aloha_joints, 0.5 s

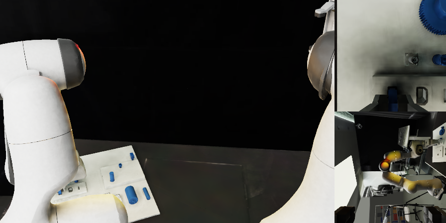R joints 7 6 -44 -95 67 32 17, 401 -310 615, -40 91 -11, 4 -10 -99, 78. L joints 23 24 2 -145 -5 170 52, 406 442 34, 1 1 -100, 37 -93 0, 9. Camera -387 31 880, 84 3 -54, 4 -100 0
[0.393, 0.424, 0.037, -2.527, -0.089, 2.961, 0.916, 0.12, 0.125, 0.098, -0.768, -1.660, 1.173, 0.565, 0.304, 1.00]

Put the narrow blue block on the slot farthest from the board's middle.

[0.397, 0.438, 0.033, -2.522, -0.089, 2.969, 0.916, 0.30, 0.125, 0.098, -0.768, -1.660, 1.173, 0.565, 0.304, 1.00]
